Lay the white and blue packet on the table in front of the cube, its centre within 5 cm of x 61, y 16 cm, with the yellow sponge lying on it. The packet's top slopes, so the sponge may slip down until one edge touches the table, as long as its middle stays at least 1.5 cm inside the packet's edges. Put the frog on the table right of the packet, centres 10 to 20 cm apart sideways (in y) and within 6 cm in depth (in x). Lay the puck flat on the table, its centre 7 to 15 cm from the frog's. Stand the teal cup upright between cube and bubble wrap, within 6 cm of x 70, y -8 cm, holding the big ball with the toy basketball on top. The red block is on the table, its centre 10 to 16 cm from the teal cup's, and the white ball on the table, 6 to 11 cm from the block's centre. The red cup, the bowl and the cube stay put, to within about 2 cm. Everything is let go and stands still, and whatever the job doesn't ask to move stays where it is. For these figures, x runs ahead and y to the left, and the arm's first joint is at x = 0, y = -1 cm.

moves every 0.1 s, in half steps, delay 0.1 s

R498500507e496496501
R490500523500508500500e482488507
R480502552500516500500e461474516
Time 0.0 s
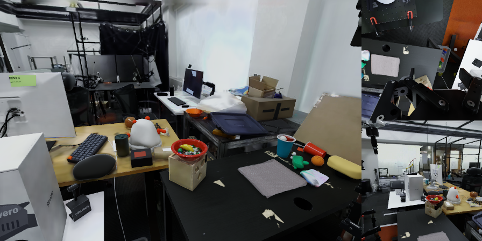C520 R577500330492600505413495450088e683444264

R466504592500526503500e436458529
R457506635500538503500e408442546
R451512675500548503500e383430569
R453522713498556501500e364424596
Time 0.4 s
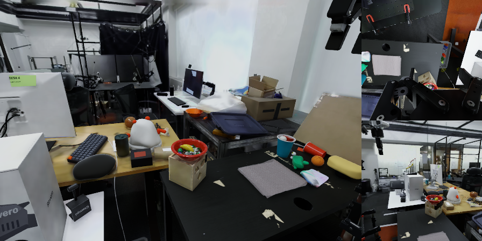C520 R574501341490599506408493461088e677441267

R460536743498562501500e354426625
R475552772497568503500e353434655
R484542703496550501500e392454628
R502556719497552503500e400468647
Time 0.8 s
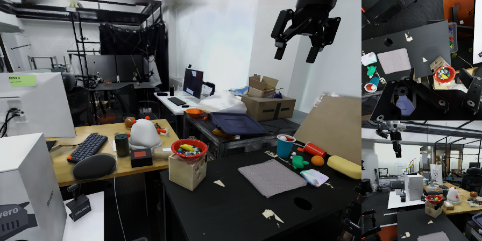C520 R571508378490599508401490493088e658431283

R525572744498560504500e412482668
R524554692500548503500e436492631
R552580720498554504500e442504660
R582608745499564506500e453520684
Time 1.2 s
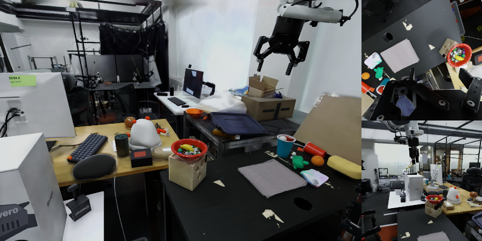C520 R576517404489599509402488516088e648429300

R567584695501552504500e466520646
R602614713501556504500e476538668
R630638719502564506500e495556681
R600606669502550506500e503548641
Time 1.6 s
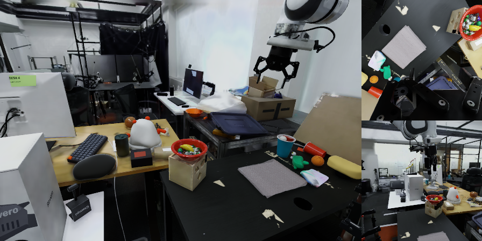C520 R593535437490599513413485546088e644432324

R635632674501554507500e523566656
R659650672502560509500e544584660
R622612633502548506500e537568622
R647636628503550507500e552584625
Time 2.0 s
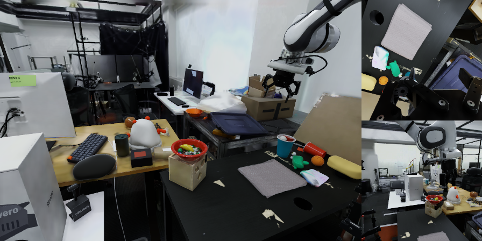C520 R614553457491598515427483566088e647440342

R662648618505554509500e565598619
R688664608505560509500e581610617
R642624581503544507500e565588587
R636624567505540506500e566592575
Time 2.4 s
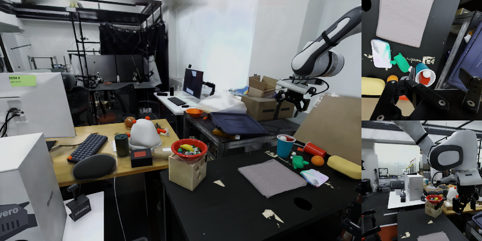C520 R640576471492598518447481582088e656451358

R622612556505538506500e563588562
R619606545505538506500e560584552
R607594537504532505500e555576543
R578566530504524502500e542558530
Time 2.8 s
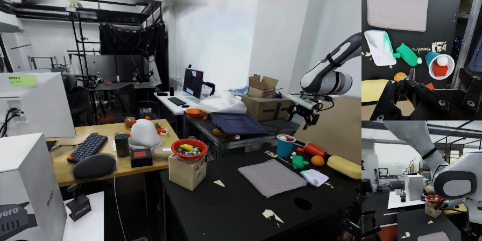C520 R660593475492598520464479591088e665463367

R543534527506516501500e525538518
R513510526506508501500
R499496521503506500500
R497492518
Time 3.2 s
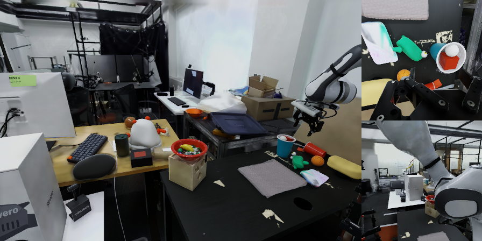C520 R668601477493598521470478593088e669469370

R500494516
R502496512
R500498510
R500498510
R500498510
R502506522502500499460
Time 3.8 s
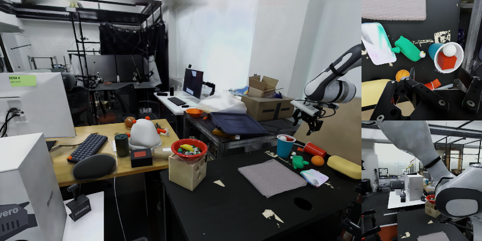C520 R667600478493597521471477593088e669469370

R502516534502500499460
R500528536502498499460
R501538533500498500460
R500546528500496500460
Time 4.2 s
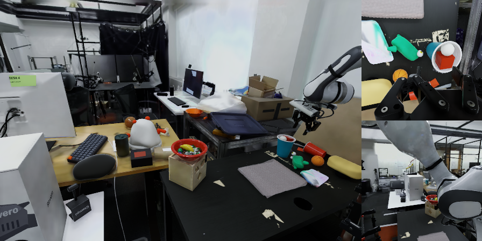C520 R667602480493597522470477593060e669471372

R499546527500496500470
R499546527500496500479
R498546530500496500489
R498548530
